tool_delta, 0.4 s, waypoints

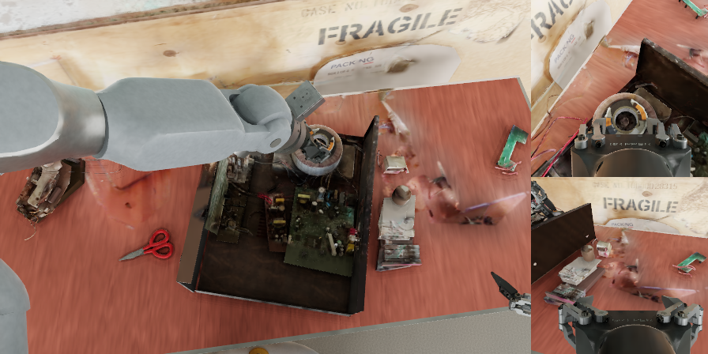R 471 773 146, -28 58 76, 94 0 35, 102. L 124 797 400, 44 85 30, 56 1 -83, 59. Camera 914, 1 93 37, 100 -1 0

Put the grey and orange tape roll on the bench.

L500501499499500500460
